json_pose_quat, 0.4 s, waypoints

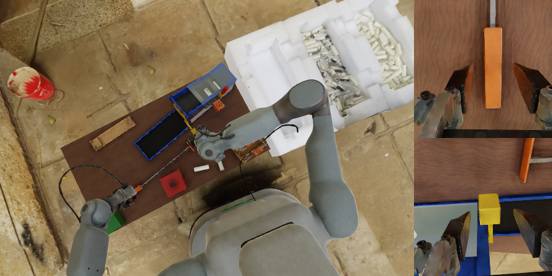R 417 51 277, 33 11 -94, -32 95 0, 49. L 278 428 217, 6 -20 -98, -96 -29 0, 43. Camera 275 58 1493, 8 -4 -100, -38 -92 0
{"right": {"position": [0.417, 0.051, 0.277], "rotation": [0.175, -0.158, 0.971, 0.030], "gripper": 0.049}, "left": {"position": [0.278, 0.428, 0.217], "rotation": [0.063, 0.798, -0.593, 0.086], "gripper": 0.043}}

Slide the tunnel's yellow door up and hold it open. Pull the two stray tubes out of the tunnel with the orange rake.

{"right": {"position": [0.423, 0.051, 0.258], "rotation": [0.173, -0.155, 0.972, 0.025], "gripper": 0.000}, "left": {"position": [0.278, 0.421, 0.184], "rotation": [0.063, 0.800, -0.591, 0.085], "gripper": 0.000}}
